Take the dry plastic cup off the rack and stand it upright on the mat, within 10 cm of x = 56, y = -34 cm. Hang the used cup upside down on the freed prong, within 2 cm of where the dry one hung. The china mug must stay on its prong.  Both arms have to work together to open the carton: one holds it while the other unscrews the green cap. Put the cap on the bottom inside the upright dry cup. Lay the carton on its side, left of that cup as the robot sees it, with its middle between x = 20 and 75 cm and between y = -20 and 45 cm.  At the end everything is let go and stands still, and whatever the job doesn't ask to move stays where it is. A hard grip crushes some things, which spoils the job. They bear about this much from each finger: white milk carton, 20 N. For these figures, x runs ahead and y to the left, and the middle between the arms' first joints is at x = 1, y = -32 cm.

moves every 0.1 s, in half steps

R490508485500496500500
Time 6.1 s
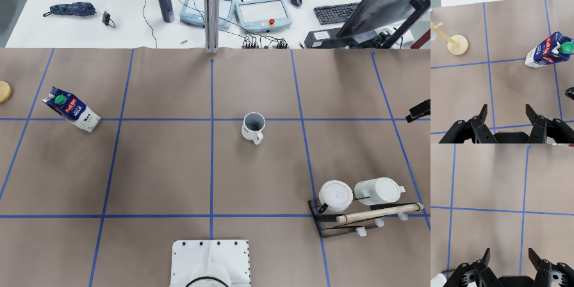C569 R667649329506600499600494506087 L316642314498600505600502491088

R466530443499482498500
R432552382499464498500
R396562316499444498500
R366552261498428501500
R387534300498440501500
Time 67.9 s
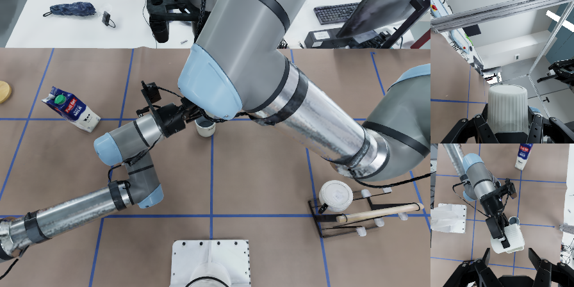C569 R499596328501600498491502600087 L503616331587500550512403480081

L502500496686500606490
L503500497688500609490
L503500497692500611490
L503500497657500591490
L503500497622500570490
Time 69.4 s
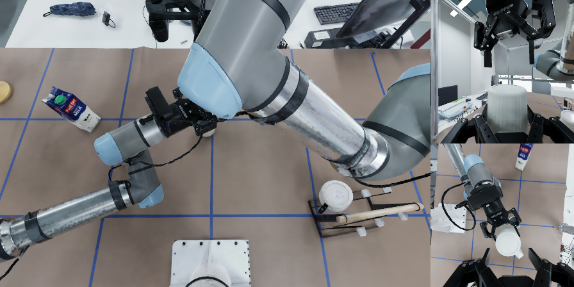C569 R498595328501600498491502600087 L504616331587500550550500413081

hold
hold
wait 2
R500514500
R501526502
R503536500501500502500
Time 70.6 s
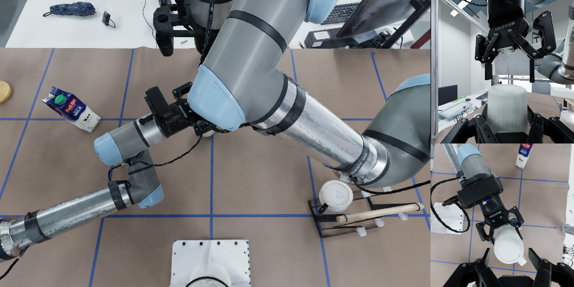C569 R499603328500600499491501600087 L503616330587500550550499413081

R503546500
R503548500
R501550502
R501540502
R501528502
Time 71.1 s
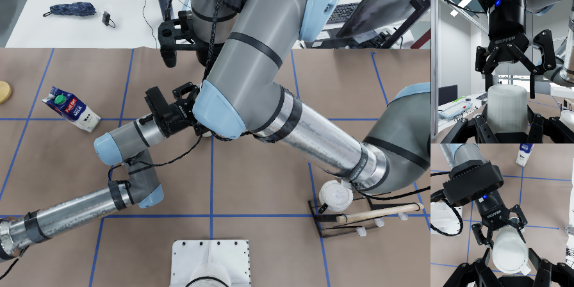C569 R499609328500600499491501600087 L503616331587500550550499413081

R503518500
R503510500501502502474
R503506500501502502474
R500502500501500502474
hold
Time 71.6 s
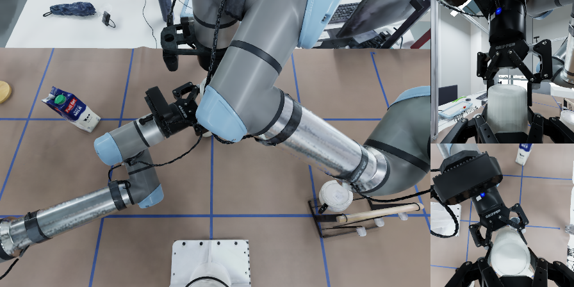C569 R499612328500600500491500600079 L503617330587500550550499413081

R500496500500500500481
R499496498500500500483
R499496498500500500483
R499496498500500500483
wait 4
L500502500500500500514
L500502500500500500507
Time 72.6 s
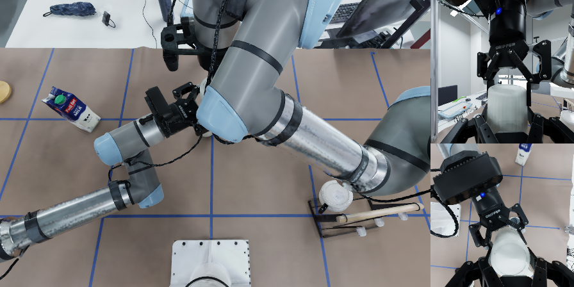C569 R499611328499600500491500600078 L504616330587500550550499413081

L500502500500500500507
L500502500500500500507
L500502500500500500505
hold
hold
hold
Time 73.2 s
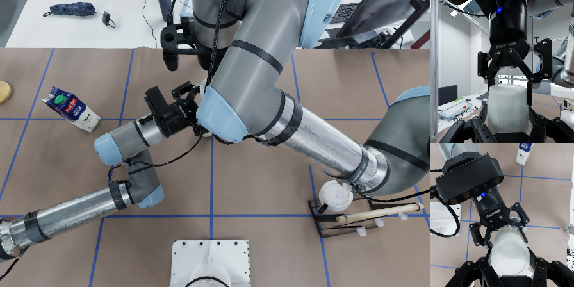C569 R499611328499600500491500600078 L503617331587500550550499413088

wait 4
R509496505
R519490510
R526484515
R534478519
R535478520
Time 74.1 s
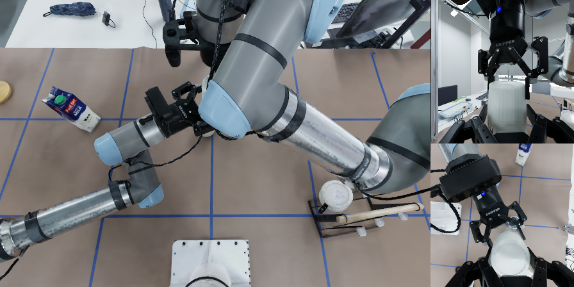C569 R501609329499600500491500600078 L503617331587500550550499413088

R535478520
R532478517
R530480517
R528482516
R527482514
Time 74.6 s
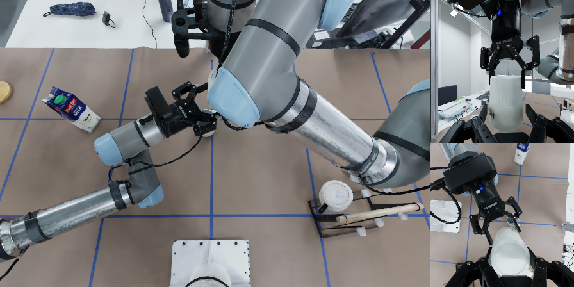C569 R505606332499600500491500600078 L503617330587500550550499413088

R524484514
R522486511
R519488510
R518490509
R516490507
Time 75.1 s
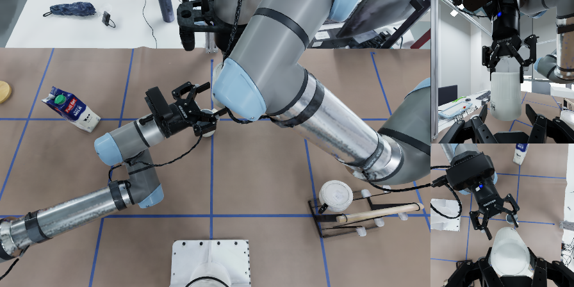C569 R507604333499600500491500600078 L503617330587500550550499413088

R515490509
R515492509
R514492507
R514492507
R512494505
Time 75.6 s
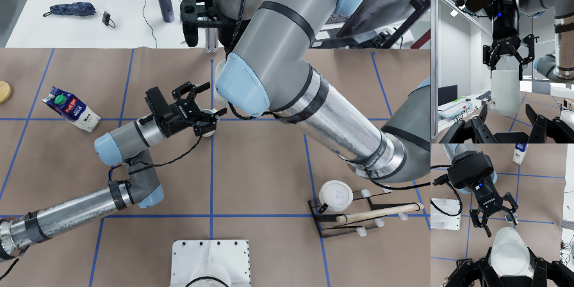C569 R509603334499600500491500600078 L503617330587500550550499413088

R512494505
R511494507
R511494507
R511494507
R511494507
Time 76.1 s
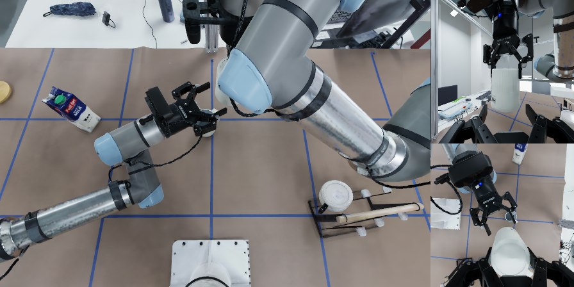C569 R510602334499600500491500600078 L503617330587500550550499413088

R509494505
R509494505
R509494505
R509494505
R509494505
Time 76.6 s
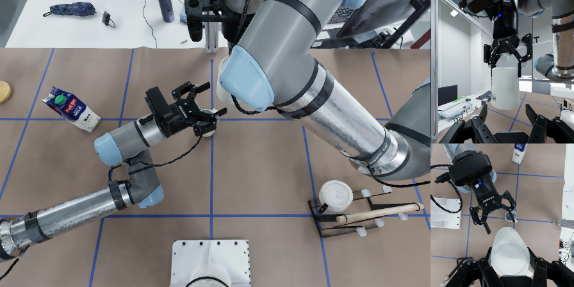C569 R511601335499600500491500600078 L503617330587500550550499413088

R508496504
R507498502
R505498503
R505500503
R505500503
R504500502
hold
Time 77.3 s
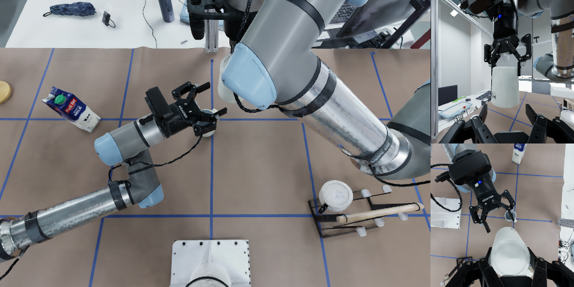C569 R512601335499600500491500600078 L503617330587500550550499413088

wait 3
R504506499
R518518503500504500490
R542538504500508500490
R570562507500514500490
R603584509500520500490
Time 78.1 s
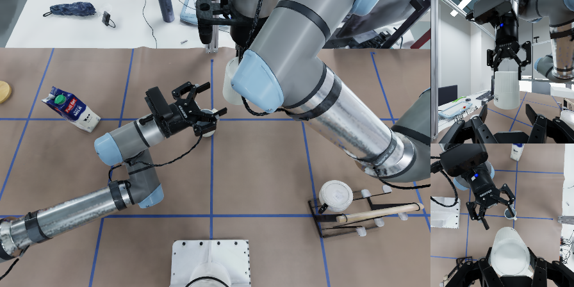C569 R516605336500600500494500600078 L503617330587500550550499413088

R636604505500526500490
R666620498500530500490
R696630487500536500490
R720634472500540500490
R675600473500532500490
